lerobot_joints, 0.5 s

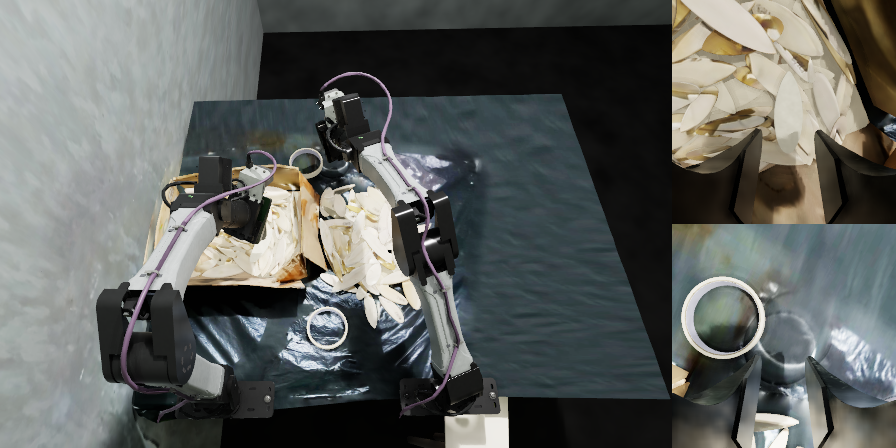R joints 20 141 121 -21 -5 -4, 594 -2 87, 68 34 -65, 45 -89 -1, 36. L joints -2 92 65 -36 16 20, 351 181 106, 41 -30 -86, -47 -88 9, 43. Camera -48 -10 918, 45 1 -89, -1 -100 -1
{"right_j1.pos": 20.1, "right_j2.pos": 140.7, "right_j3.pos": 121.2, "right_j4.pos": -21.1, "right_j5.pos": -5.2, "right_j6.pos": -4.1, "right_grip.pos": 42, "left_j1.pos": -2.1, "left_j2.pos": 92.4, "left_j3.pos": 64.9, "left_j4.pos": -36.4, "left_j5.pos": 16.4, "left_j6.pos": 20.5, "left_grip.pos": 49}

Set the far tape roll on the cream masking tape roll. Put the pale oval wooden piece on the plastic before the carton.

{"right_j1.pos": 20.9, "right_j2.pos": 143.4, "right_j3.pos": 124.8, "right_j4.pos": -18.9, "right_j5.pos": -6.7, "right_j6.pos": -5.0, "right_grip.pos": 41, "left_j1.pos": -2.1, "left_j2.pos": 92.4, "left_j3.pos": 64.9, "left_j4.pos": -36.4, "left_j5.pos": 16.4, "left_j6.pos": 20.5, "left_grip.pos": 49}
